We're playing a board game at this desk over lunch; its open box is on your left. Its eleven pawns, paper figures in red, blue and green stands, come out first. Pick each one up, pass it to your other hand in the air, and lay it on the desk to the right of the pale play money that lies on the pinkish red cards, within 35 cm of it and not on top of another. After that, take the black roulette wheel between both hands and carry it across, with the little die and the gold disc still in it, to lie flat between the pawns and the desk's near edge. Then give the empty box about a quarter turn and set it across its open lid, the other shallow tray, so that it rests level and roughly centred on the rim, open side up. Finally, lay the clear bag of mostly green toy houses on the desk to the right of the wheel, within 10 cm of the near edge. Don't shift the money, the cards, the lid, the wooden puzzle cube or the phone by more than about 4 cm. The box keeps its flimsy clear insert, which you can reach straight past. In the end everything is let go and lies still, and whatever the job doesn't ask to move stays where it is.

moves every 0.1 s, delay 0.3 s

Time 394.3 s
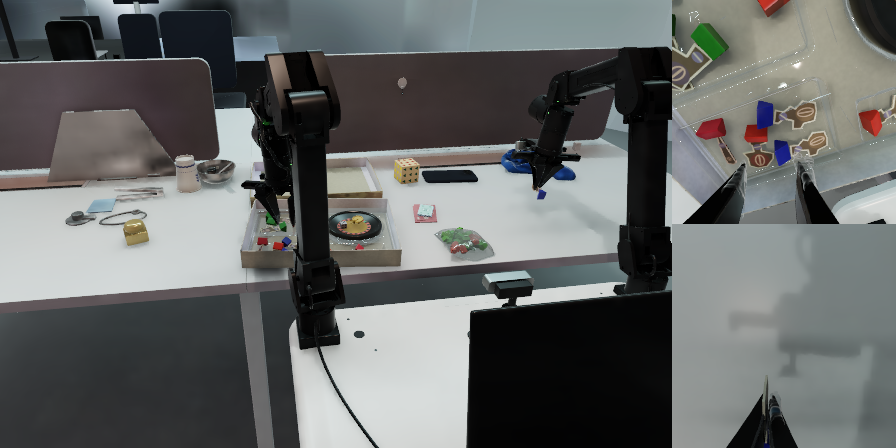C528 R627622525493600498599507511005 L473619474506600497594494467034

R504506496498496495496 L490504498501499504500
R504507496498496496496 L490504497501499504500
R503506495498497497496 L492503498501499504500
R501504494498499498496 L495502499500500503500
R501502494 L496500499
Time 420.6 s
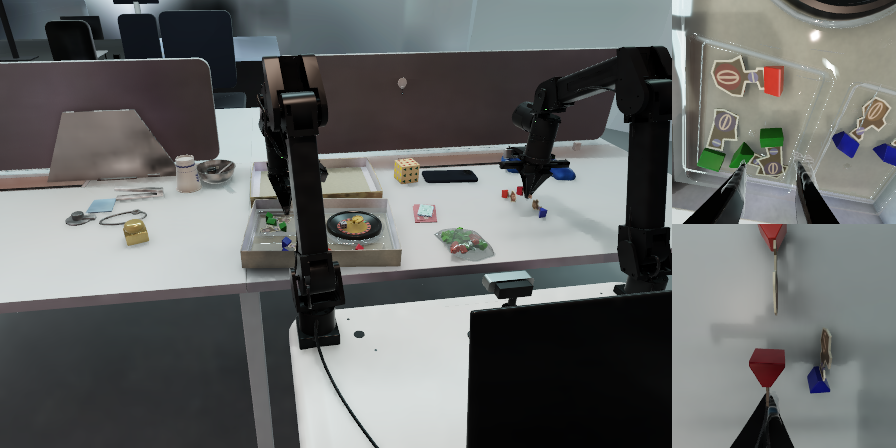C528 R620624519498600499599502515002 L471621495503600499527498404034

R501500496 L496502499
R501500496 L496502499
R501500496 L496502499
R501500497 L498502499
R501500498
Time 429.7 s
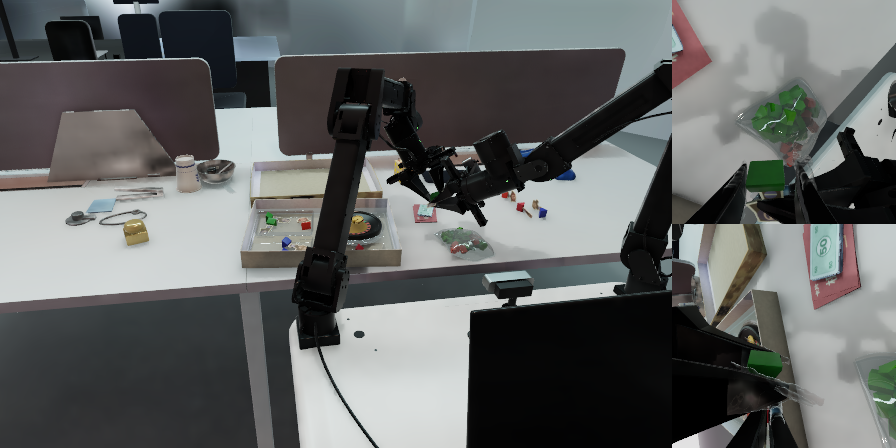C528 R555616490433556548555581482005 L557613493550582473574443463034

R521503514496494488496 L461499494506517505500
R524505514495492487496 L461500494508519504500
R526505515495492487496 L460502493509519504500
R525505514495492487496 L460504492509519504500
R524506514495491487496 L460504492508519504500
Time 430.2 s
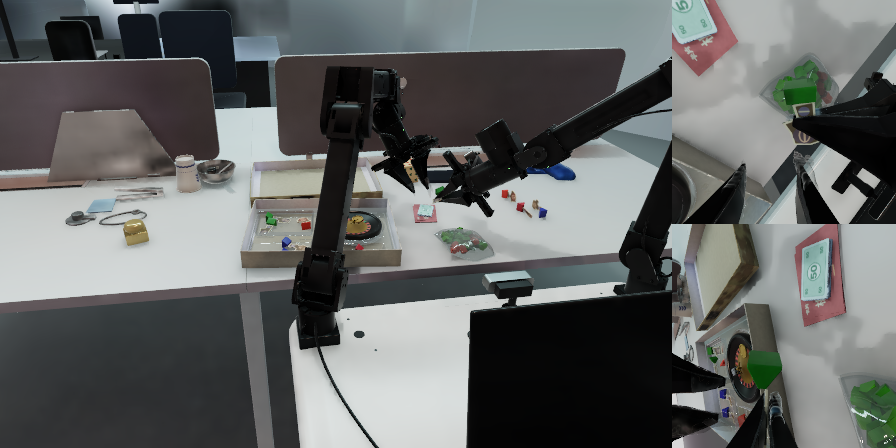C528 R561615496437565542565574482005 L544608494544585471567448448034

R525507513494491487496 L461505493508519504500
R526507513494492487496 L461506492508519504500
R525507513494492487496 L461505492508519504500
R525507513494492487496 L460505493509518503500
R526507513494492487500 L461506494509519503500
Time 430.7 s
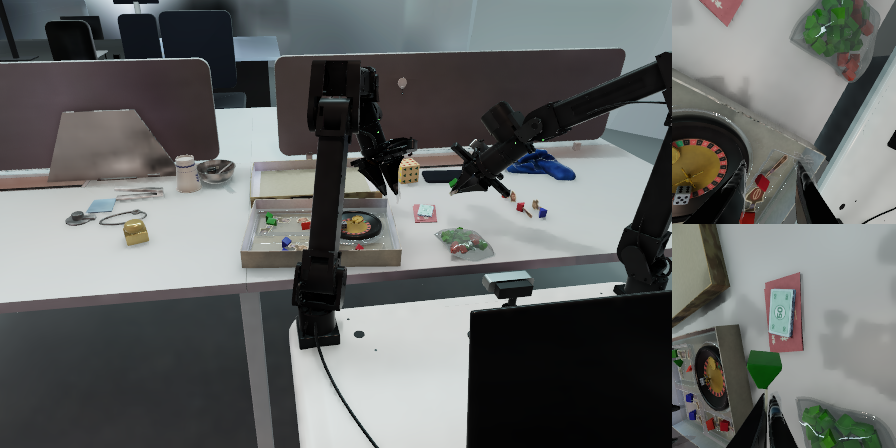C528 R572614506446578532579560486005 L527609490532590471552458425034

R526506512494492488500 L461506494508519504500
R526507512493491488500 L461507494508519504500
R525507512493491488499 L461507493508519504500
R526507512493492488499 L461507493508519504500
R526507511493492487499 L462507493508519504500
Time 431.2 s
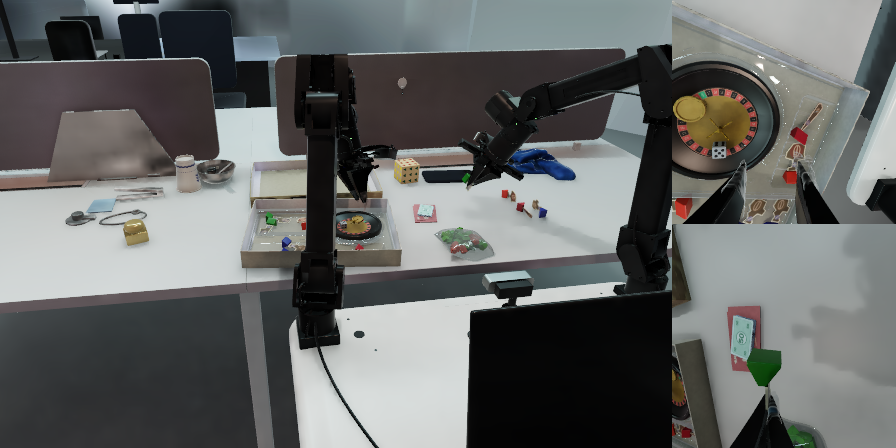C528 R583615516458588522589544492002 L510611486522594475530469410034

R527507512494493487499 L461508493508519504500
R527508512494493487499 L461508494508519504500
R528508513493493487499 L462508494508519504500
R527510512493493487499 L463509493508519504500
R525510509493493488499 L465508494507518504500
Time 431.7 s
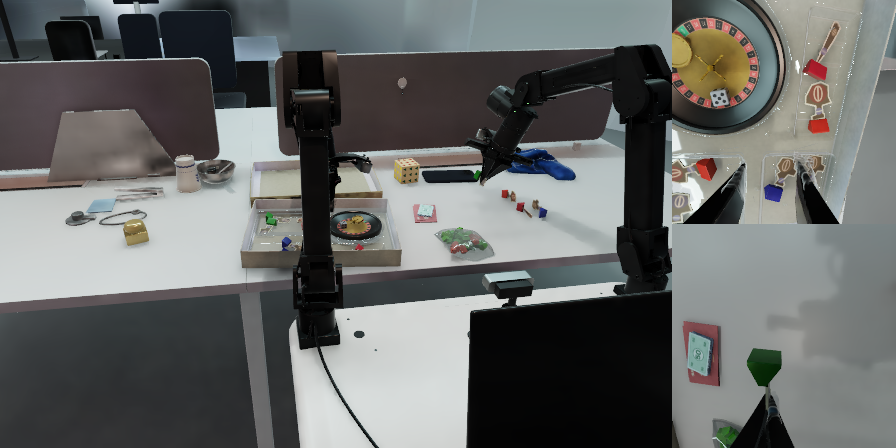C528 R594617525472595512596528500002 L494614483512598483506482402034

R518507504494495491499 L474506496505513504500
R515507502495496492499 L479506497504511503500
R513508501495496492499 L481506496504510503500
R513509501495496492499 L481506496503510503500
R512507500495497493499 L484505498503509503500
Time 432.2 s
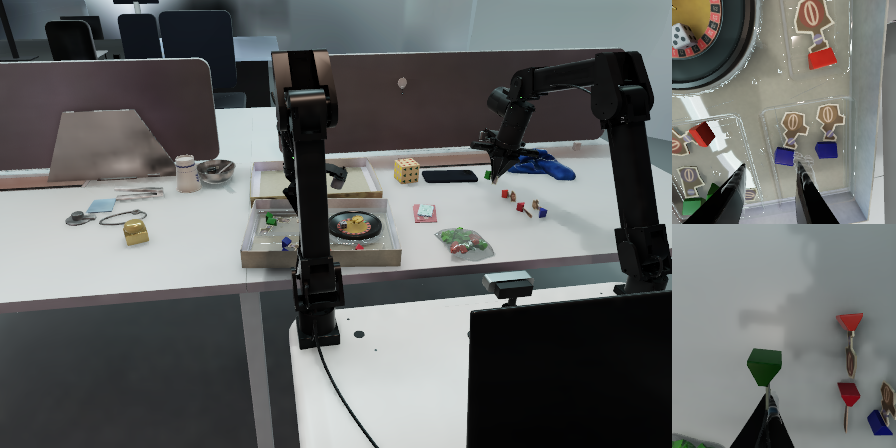C528 R602619533486599505599514508002 L482617480506599491484492402034

R508504498497498496499 L490504498501506502500
R506505496497499496499 L491504498501505502500
R505507496496498495499 L491505498502506503500
R506508496496498494499 L490506498502506503500
R506508496496498494499 L489506498503507503500
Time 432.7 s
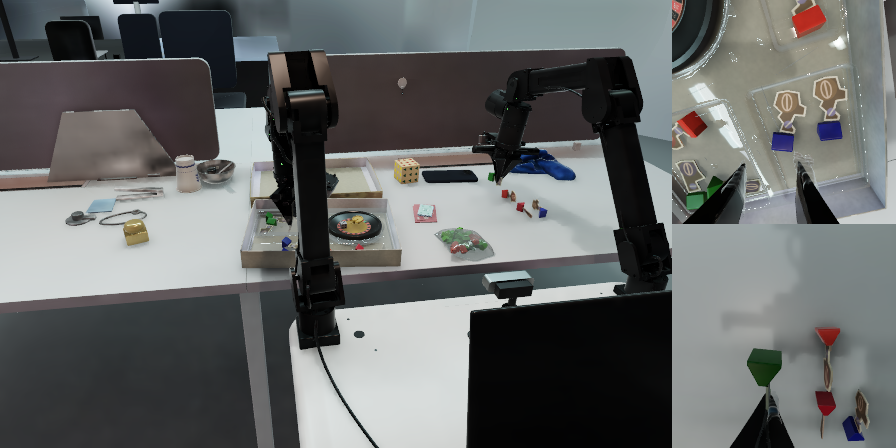C528 R606621535492600502599507512002 L477619479504600495473497404034

R506507496496498494499 L489506497502507503500
R504506496496498496499 L491504498501505502500
R503504494496499497499 L494502499500503502500
R502502494497500498499 L496501499
R502501494497500498499 L497502498
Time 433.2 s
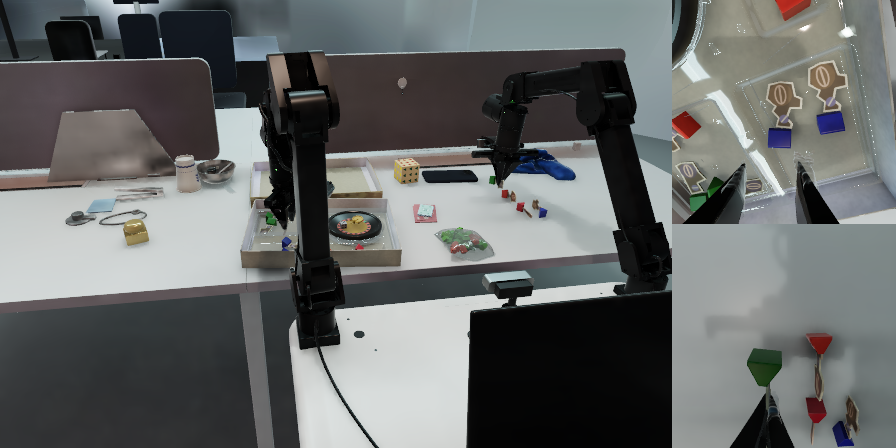C528 R607624536499600499599501515002 L474621479503600500464501407034

R502501494497500498499 L497502498
R502501494 L497501498
R502502496 L497501499
R501501498 L498501499
hold
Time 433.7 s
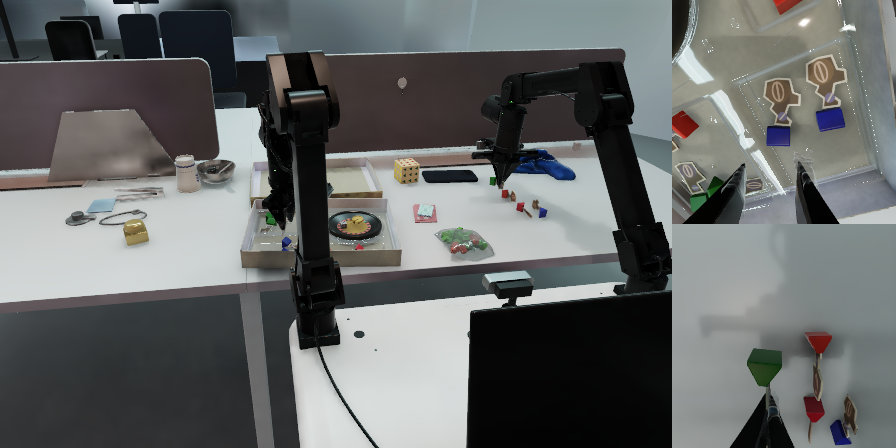C528 R608624535500600497599500516002 L474621478502600500463500407034

hold
hold
hold
R500510500 L500513500
R500520500 L500526500500499500500
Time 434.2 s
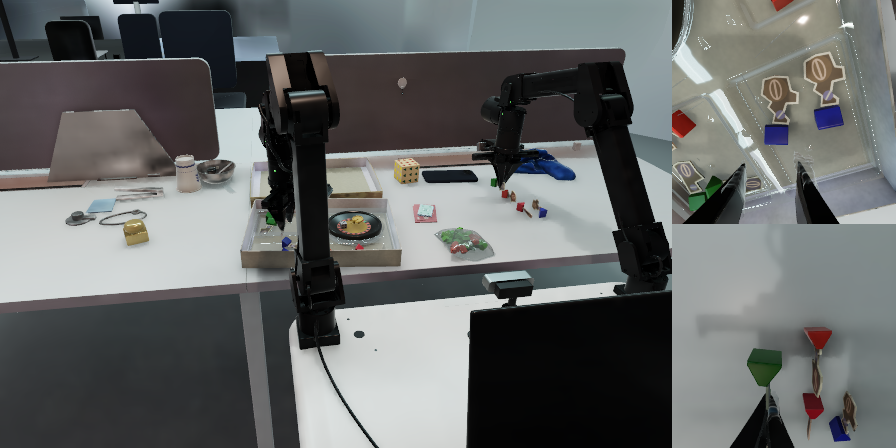C528 R608624535501600496599500516002 L473621478501600499463500407034

R500522500 L500528501
R500519502 L499523502
R500512503 L499515502
R500508502 L499510502
R500504501 L500505502
R500503500 L500503500
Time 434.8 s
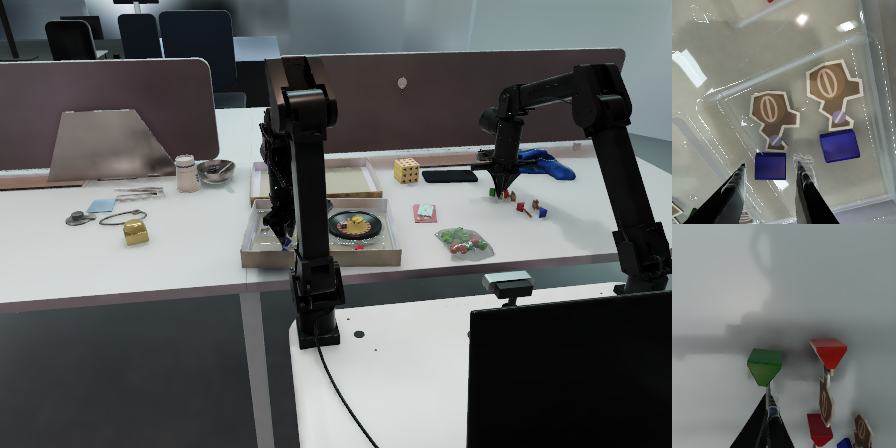C528 R608632534501600496599500516002 L474631478501600499463500407034

R500502500501500500523 L500502500500499500475
R500502500501500500523 L500501500500499500475
R500500500501500500517 L500501500500499500486
L500501500500499500490
L500501500500499500490
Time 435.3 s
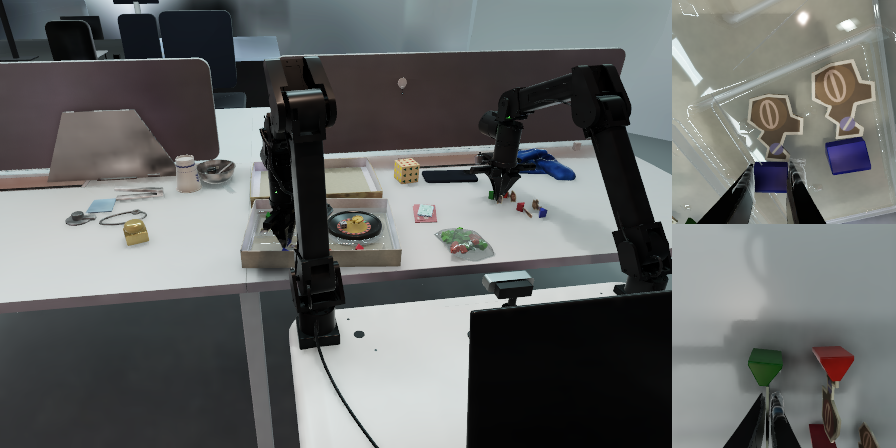C528 R608634534501600496599499516022 L473633478501600500463500407020

L500501500500500500490
hold
R500485500 L500487500
R500472500 L500473500
R498469498500503505500 L507465501497494499490
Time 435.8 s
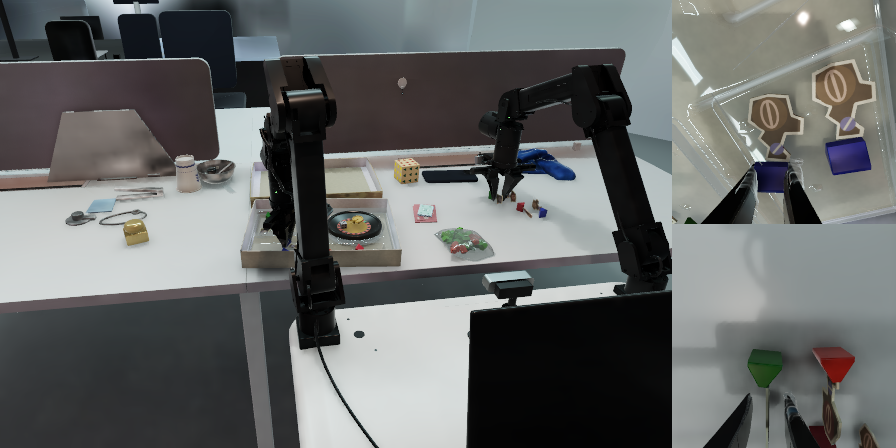C528 R608634534501600497599499516024 L473633478501600500463500407020

R496475494499505508500 L515467500494488497490
R491482489498507511500 L525476499492485496490
R489484488498507512500 L531482499491484496490
R486486486498507513500 L535487501492483496490
R485489486499508513500 L536488503492483497490
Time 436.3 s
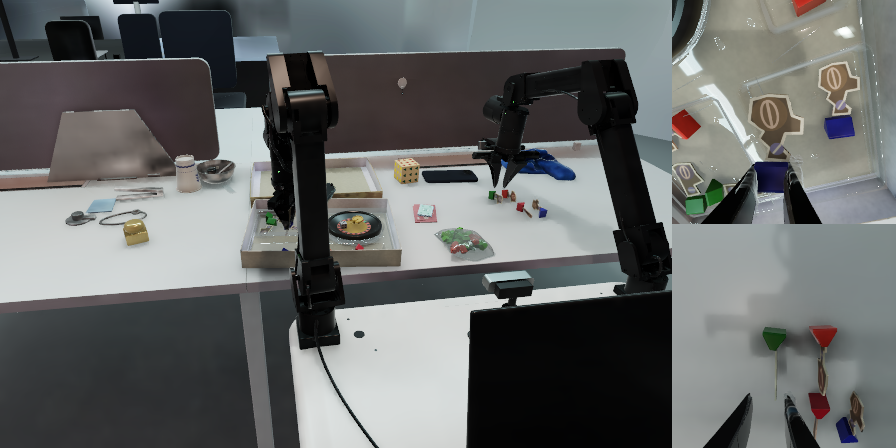C528 R606623533494600498599506512024 L477620480502600496474497404020

R484491486499508512500 L536491503492483497490
R483491487499508512500 L536492503492483496490
R482491486499507513500 L536493503492482496490
R481492486500507513500 L536493503492482496490
R480492486500507513500 L537494503492483496490
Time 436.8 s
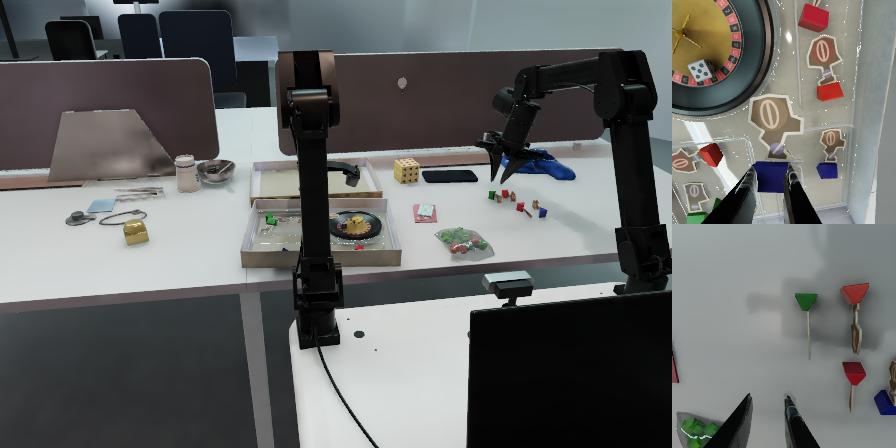C528 R601617526477597498597523500024 L493616483508599486498486401020

R480493487500508513500 L537494503492483497490
R480493487499508513500 L537494503492483497490
R481493487499507513500 L537495503492483496490
R480493487500507514500 L537495504492483496490
R480494487500507514500 L537495504492483496490
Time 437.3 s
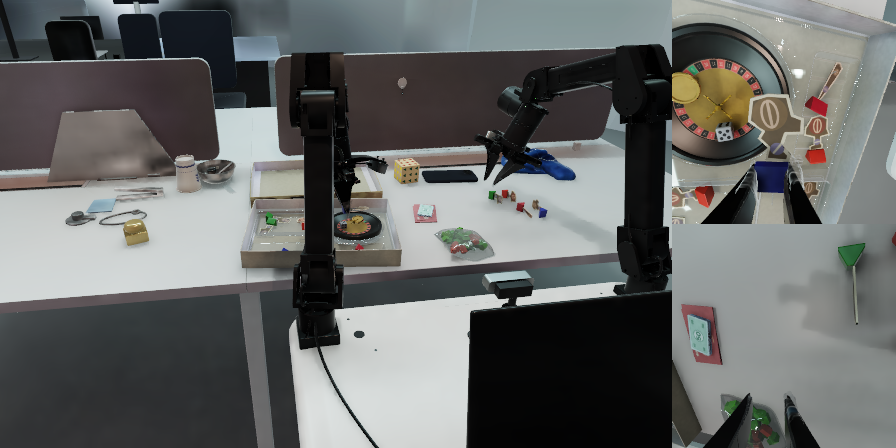C528 R594615519460592502591540489024 L509615486516596478522475406020

R479494488500507514500 L537495504492483496490
R479494488499507513500 L537496504492483496490
R480494488499507513500 L537496504492483497490
R480494488500507513500 L537496504492483497490
R479495488500507514500 L537496504492483496490
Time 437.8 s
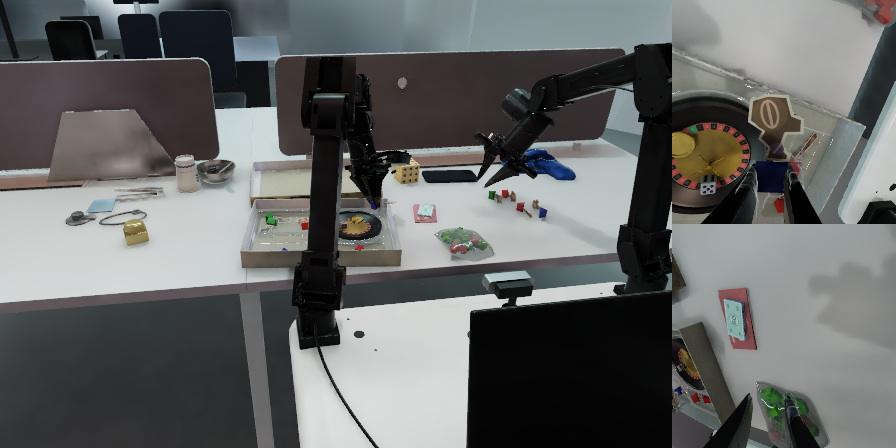C528 R587613511445583507581555479024 L525615489527593473544464418020

R478495489500507514500 L537496505492483496490
R478495490500507514500 L538496506493483496490
R480495491500506513500 L535496505493485496490
R485495495500504509500 L525496503495489497490
R487496497500504508500 L520497503496490497490
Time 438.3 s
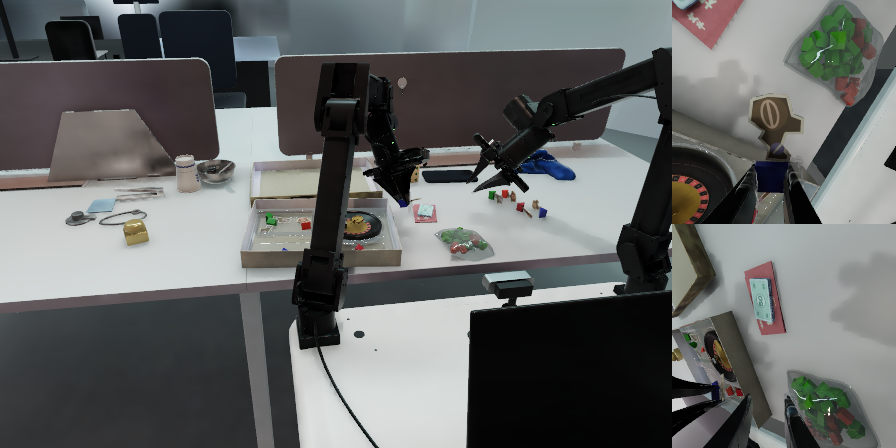C528 R579613504433573514567568470024 L542615491537588471561454436020

R488497498500504508500 L519496503496491497490
R489499498500504508500 L519496503497492497490
R490498499500503507500 L516496502497493497490
R492498500500502506500 L514496502498494497490
R493498501501502506500 L512496502497494497490
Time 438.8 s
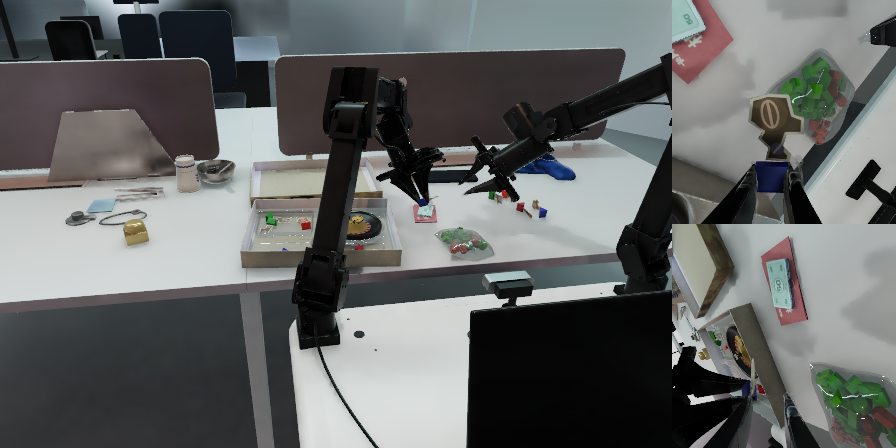C528 R573613501426565518557575465024 L551615492543586471570448450020

R493499501501502506500 L512496502497494497490
R492499501501502506500 L511496501497494497490
R492498501500502506500 L511496501498494497490
R494498502500502504500 L509496501499496498490
R496498502 L506496500
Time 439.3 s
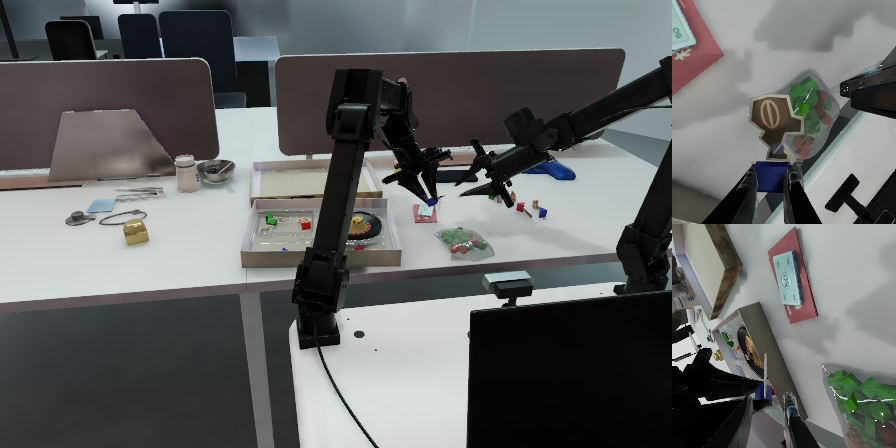C528 R571613500422559522550579463024 L555615493547584472573445460020

R498499502 L504495500
R499500502 L503495500
R499500502 L503496500
L503496500
L502496499
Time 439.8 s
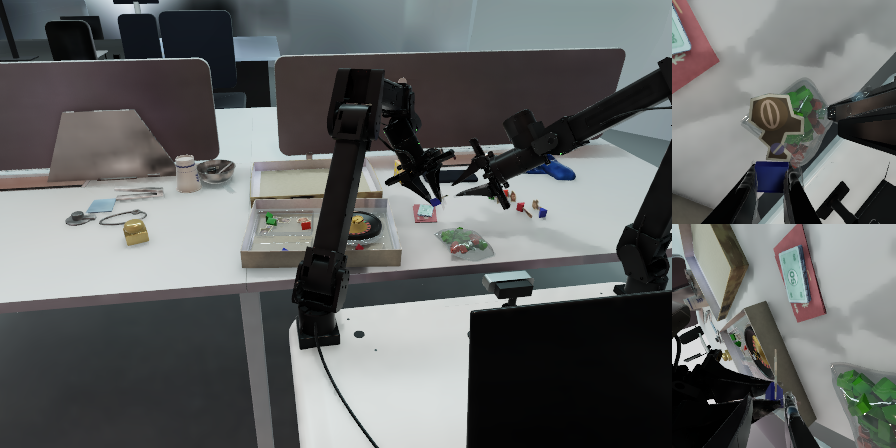C528 R570613500421557523547580462024 L557615494549583473575445463020

L502497499
L501498500
hold
hold
hold
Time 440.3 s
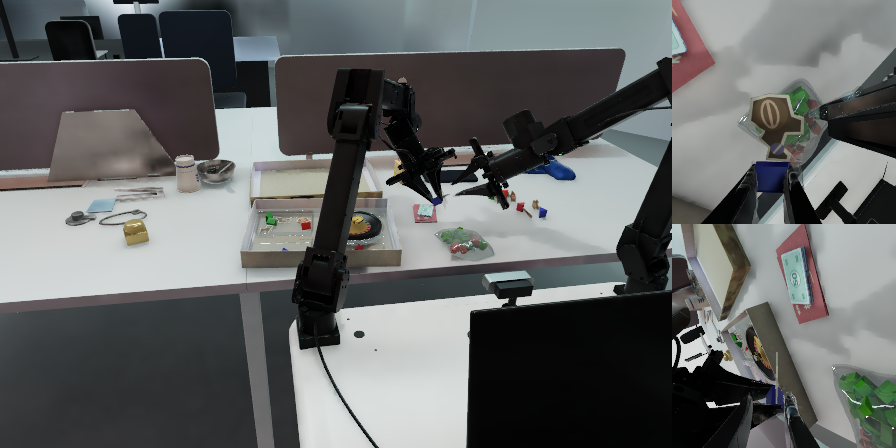C528 R569613500421557523546580462024 L557615494550583473574444463020

R491507502499501502500
R484514506497502503500
R484513506498502502500
R488507507
R492501506
R495500505
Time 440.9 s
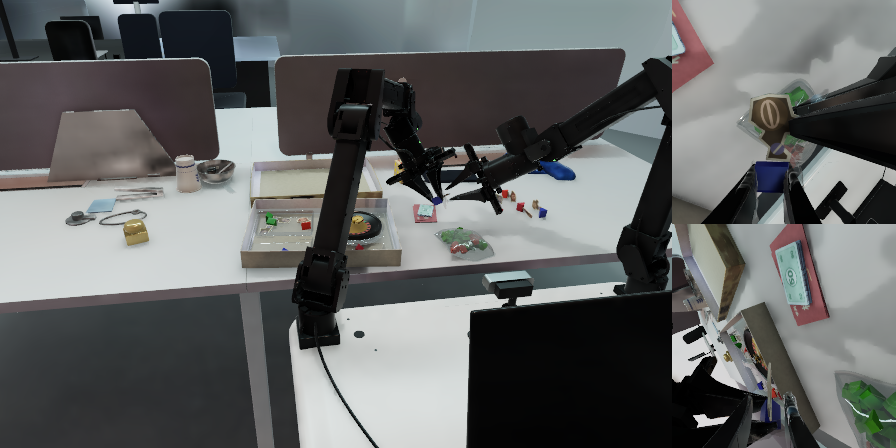C528 R565618501420556522544580459024 L557615494550583473574444463020

R498498504501501500476
R499498504501501499476
R500498503501501499488
R500498503
R500498503
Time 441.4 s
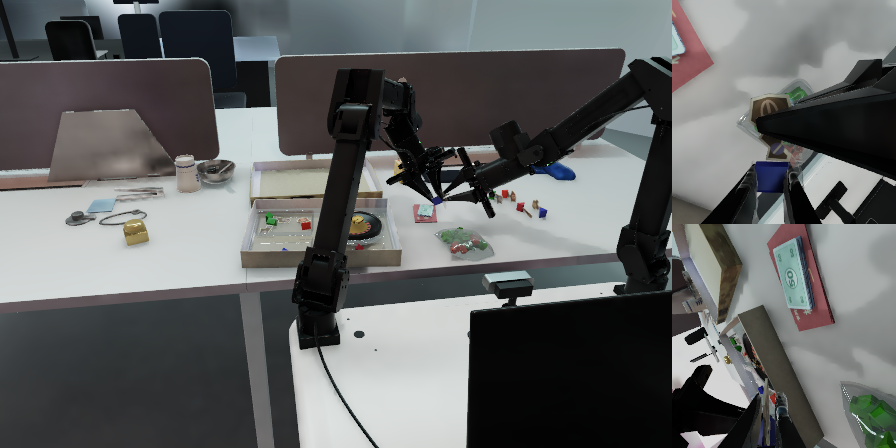C528 R563619502420555522544580459005 L557614494550583473574444463020

R500498503
R500499503 L500500499500500500515
R500498502 L499499500500500500515
R500498502 L493489503499500500511
L486480506
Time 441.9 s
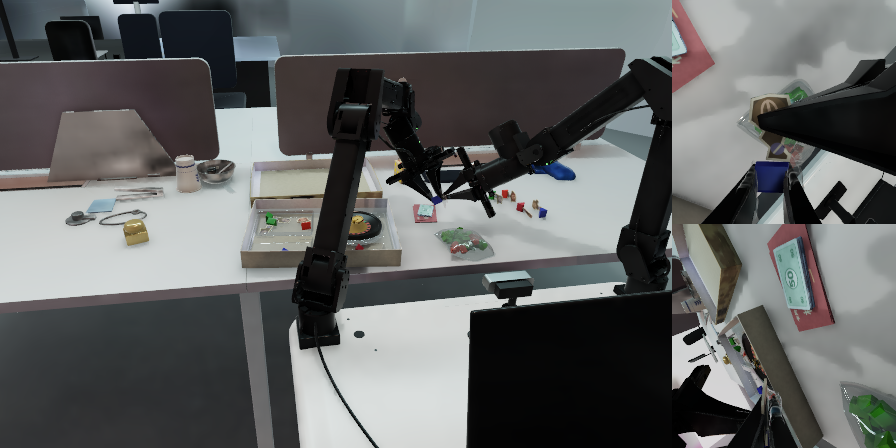C528 R563619502420556523544580459005 L557614494550583474574444463023

R506500500500496496497 L476484506500497503500
R512500502500493491497 L469495503499494506500
R519501504500491487497 L464500503500492509500
R523504503500490486497 L463501503501491509500
R525505503499489486497 L463504503501491509500
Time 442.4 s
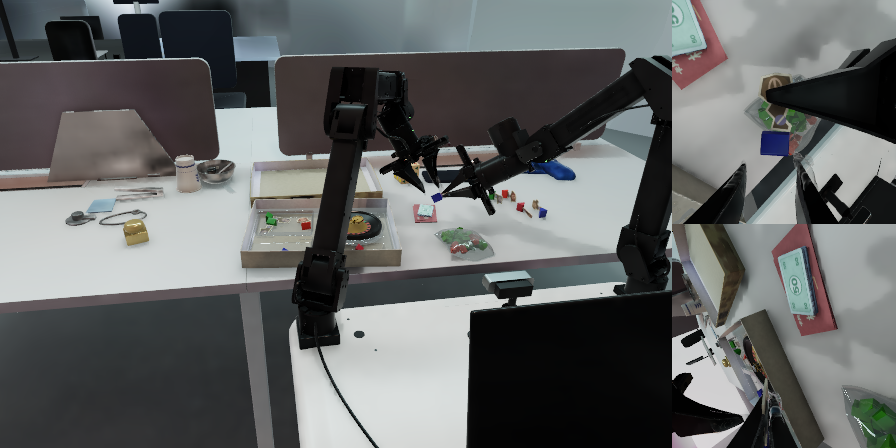C528 R565617504422559522548578461005 L551608496549584475576445466034

R525506502499489486497 L463505503501491509500
R525505501499489486497 L463506504501490509500
R525505501498489486497 L463506503501490509500
R526506503498490486497 L463506503502491509500
R526506503499490485497 L463506503502491510500
